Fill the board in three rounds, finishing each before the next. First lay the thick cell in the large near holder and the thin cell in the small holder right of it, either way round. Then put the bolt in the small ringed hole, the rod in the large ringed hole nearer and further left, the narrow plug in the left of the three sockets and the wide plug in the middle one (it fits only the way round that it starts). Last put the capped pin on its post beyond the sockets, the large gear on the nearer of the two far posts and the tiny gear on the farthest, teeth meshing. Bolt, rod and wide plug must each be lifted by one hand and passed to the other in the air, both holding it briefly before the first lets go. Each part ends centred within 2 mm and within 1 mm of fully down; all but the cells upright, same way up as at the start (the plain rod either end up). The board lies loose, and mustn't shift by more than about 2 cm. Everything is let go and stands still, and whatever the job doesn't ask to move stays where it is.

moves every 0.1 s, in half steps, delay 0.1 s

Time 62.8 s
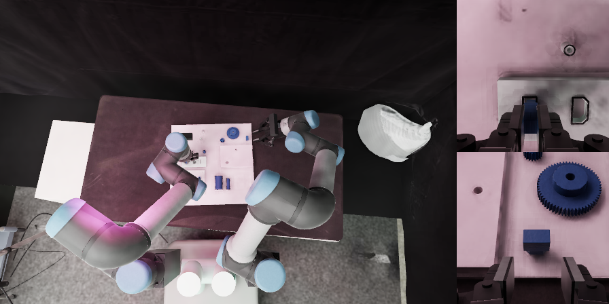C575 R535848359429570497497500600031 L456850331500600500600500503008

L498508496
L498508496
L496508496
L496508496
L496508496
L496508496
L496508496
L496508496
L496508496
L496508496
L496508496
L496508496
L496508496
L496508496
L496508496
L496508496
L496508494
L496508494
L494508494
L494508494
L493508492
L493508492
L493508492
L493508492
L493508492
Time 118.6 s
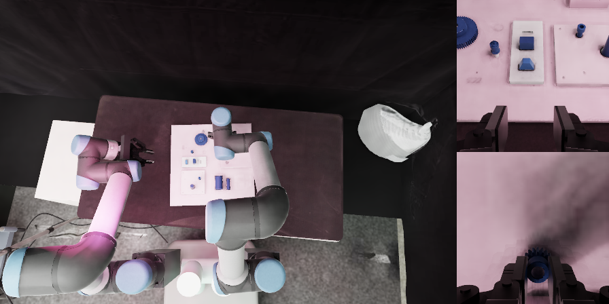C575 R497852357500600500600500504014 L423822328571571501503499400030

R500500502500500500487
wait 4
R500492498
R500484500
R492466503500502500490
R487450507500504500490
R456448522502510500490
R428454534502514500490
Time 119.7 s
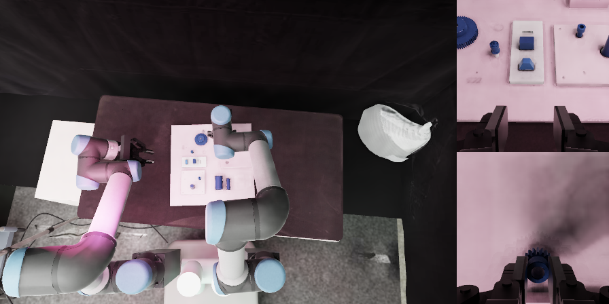C575 R497849357500600499600500503014 L423822328571571501503499400030

R397466548502518500490
R376478556500522500490
R380494554500522500490
R389504547500520500490
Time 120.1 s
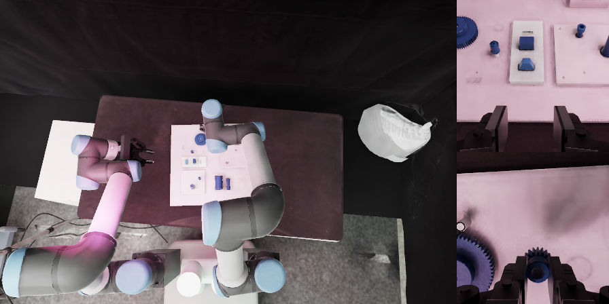C575 R487845363500600500600500496014 L423822328571571501503499400030

R418510533500514500490
R445514518500510500490
R467512509
R480508504
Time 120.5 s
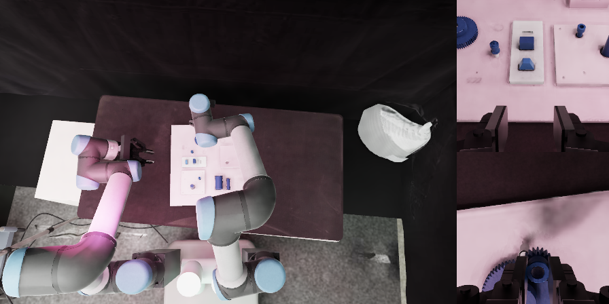C575 R476846367500600500599500489014 L423822328571571501503499400030

R488506499
R492502499
R494502498
R494500498
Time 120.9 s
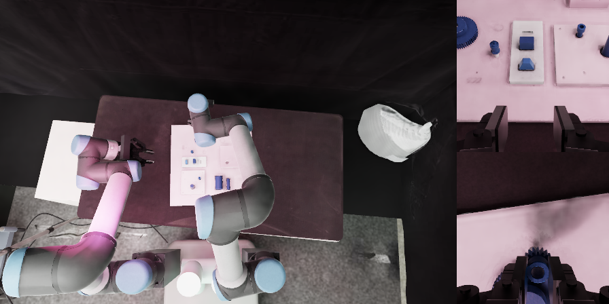C575 R475847368500600500599500488014 L423822328571571501503499400030

R496500498
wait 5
R500502500
R500504500
R500506498
R500508498
R502510498
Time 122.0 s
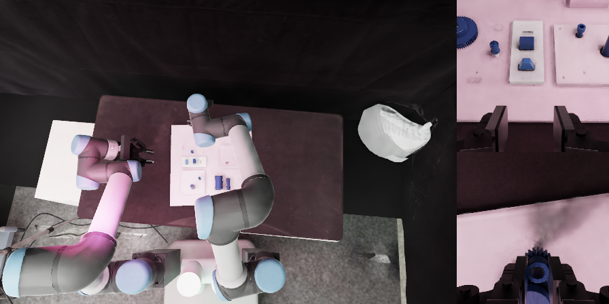C575 R474847368500600500599500488014 L423822328571571501503499400030

R502512498
R502512498
R502512498
R502512498
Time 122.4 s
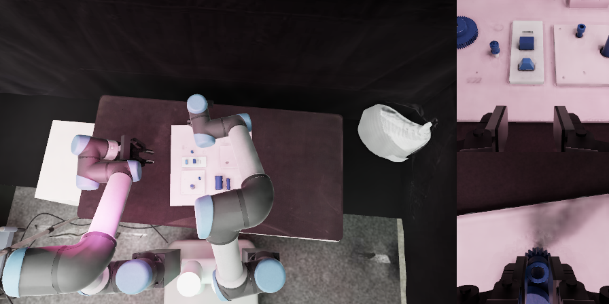C575 R474847368500600500599500488014 L423822328571571501503499400030

R502512498
R502510498
R502508498
R502506498
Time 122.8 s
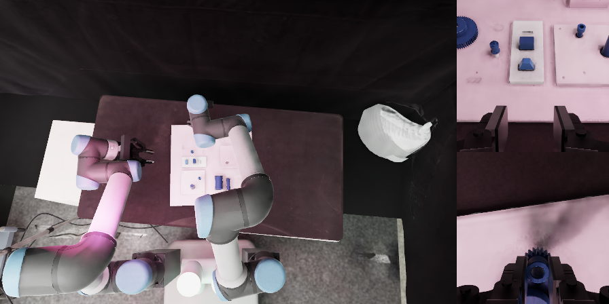C575 R474848368500600500599500488014 L423822328571571501503499400030

R502506498
R502504498
hold
hold
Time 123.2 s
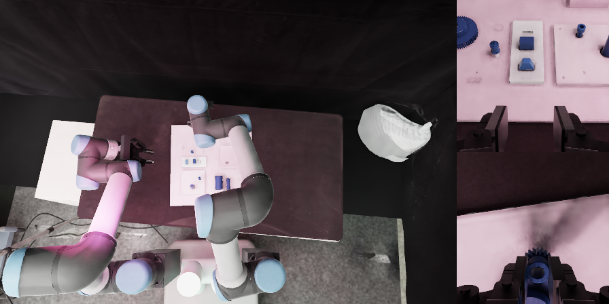C575 R474849368500600500599500488014 L423822328571571501503499400030

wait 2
R500502500
hold
R500504500
R500508500
R500510500
R500510502
R500510502
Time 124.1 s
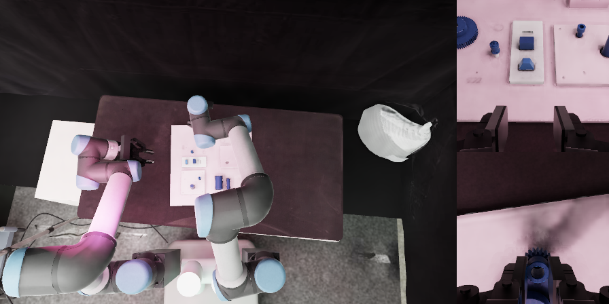C575 R474850367500600500599500488014 L423822328571571501503499400030

R500508502
R500504502
hold
hold
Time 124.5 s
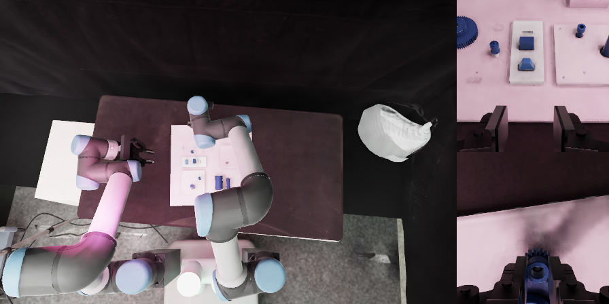C575 R474851367500600499599500488014 L423822328571571501503499400030

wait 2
R500500500
hold
R500504500
R500506500
R500508500
R500508500
R500506500500500500514
R500504498500500500512
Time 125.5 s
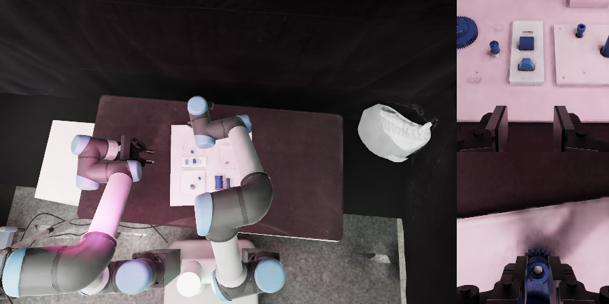C575 R474852368500600500599500488014 L423822328571571501503499400030

R500502498500500500512
R500500498500500500512
R500494500500500500506
R500488500
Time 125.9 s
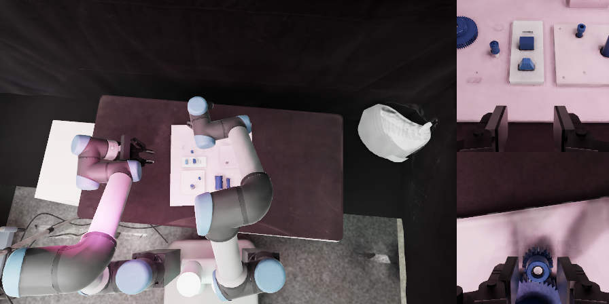C575 R474852368500600500599500488026 L423822328571571501503499400030

R500474500
R500460500
R510436499
R520416498
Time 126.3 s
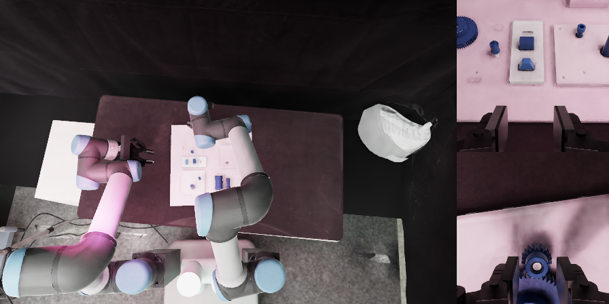C575 R474851367500600499599500488025 L423822328571571501503499400030

R538394493
R551378490
R551386490
R548400492
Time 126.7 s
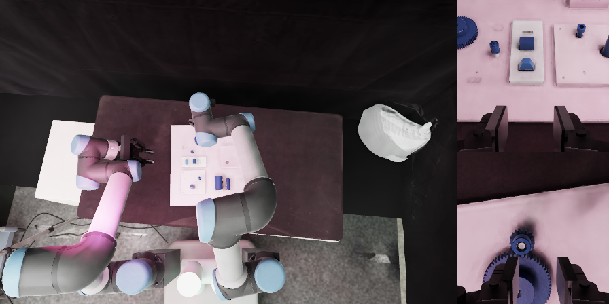C575 R478841366500600499599500488025 L423822328571571501503499400030

R534428493
R522452496
R512468499
R506480502
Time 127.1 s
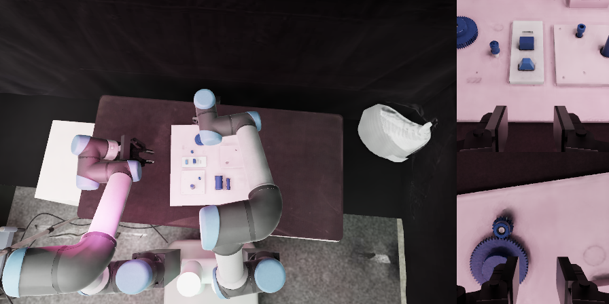C575 R483832365500600499599500488025 L423822328571571501503499400030

R502484502
R500488502
R500492502
R498496502
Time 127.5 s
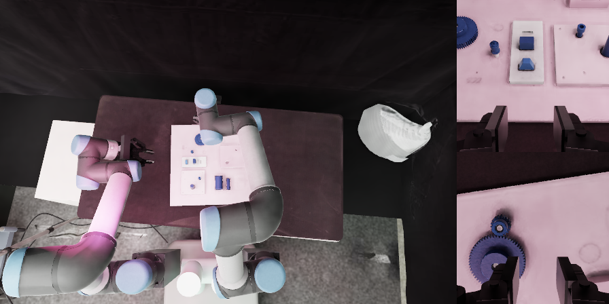C575 R483830365500600499599500488025 L423822328571571501503499400030

hold
hold
hold
hold
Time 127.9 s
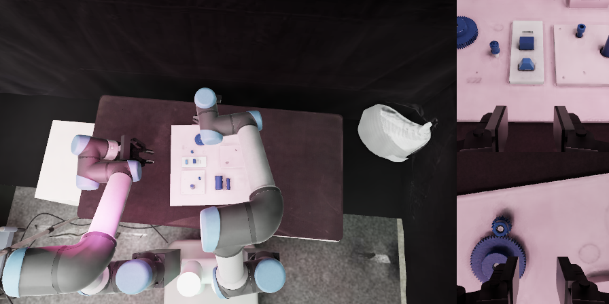C575 R483829366500600500599500488025 L423822328571571501503499400030

hold
hold
hold
hold
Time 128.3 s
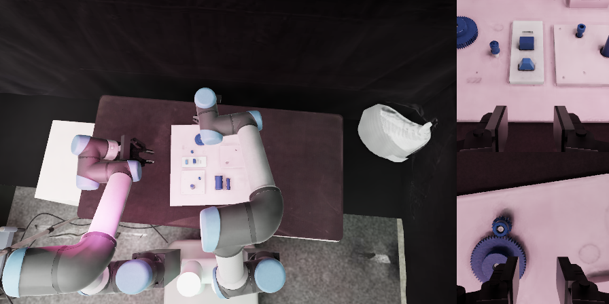C575 R483829366500600500599500488025 L423822328571571501503499400030

hold
hold
hold
hold
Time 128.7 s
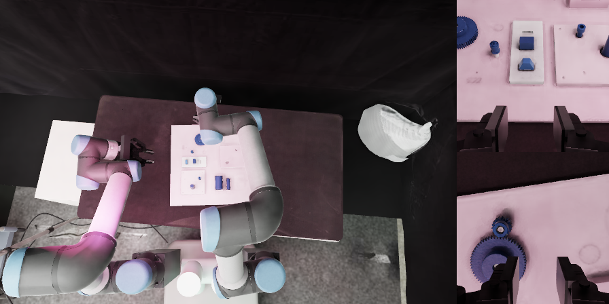C575 R483830366500600500599500488025 L423822328571571501503499400030

hold
hold
hold
hold
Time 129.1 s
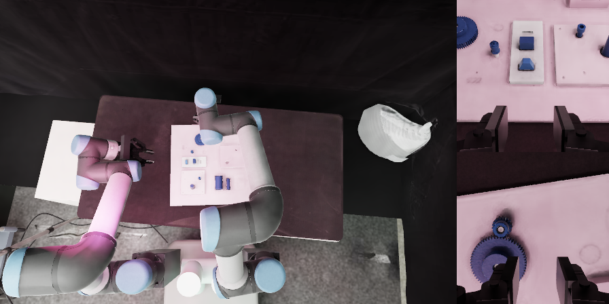C575 R483830366500600500599500488025 L423822328571571501503499400030

done
